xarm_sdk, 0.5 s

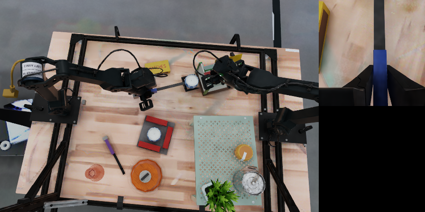R 198 -176 127, 56 33 -77, -51 86 0, 17. L 106 83 54, 17 -50 -85, -94 -34 1, 13. Camera -200 25 1005, 25 2 -97, 9 -100 1
right.set_servo_cartesian([197.6, -176.1, 127.4, 179.9, 40.1, -149.7])
right.set_gripper_position(180)
left.set_servo_cartesian([106.4, 83.1, 53.6, 179.3, -31.8, -69.9])
left.set_gripper_position(138)

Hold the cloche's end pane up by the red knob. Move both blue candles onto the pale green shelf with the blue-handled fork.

right.set_servo_cartesian([197.6, -176.0, 119.6, 180.1, 40.0, -149.6])
right.set_gripper_position(53)
left.set_servo_cartesian([106.5, 83.1, 53.6, 179.3, -31.8, -69.9])
left.set_gripper_position(0)
